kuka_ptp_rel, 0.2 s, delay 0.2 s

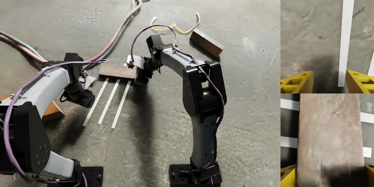R joints 17 130 97 -39 -28 -61, 452 -10 27, 12 53 -84, 99 -15 5, 71. L joints -1 96 64 -58 0 19, 286 225 59, 0 0 -100, -34 -94 0, 40. Camera 18 15 702, 43 -5 -90, -2 -100 4

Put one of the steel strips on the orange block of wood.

R: PTP_REL {A1 1.25, A2 0.74, A3 4.50, A4 -5.16, A5 3.27, A6 0.51}
R: GRIP(51.5)
L: GRIP(39.8)
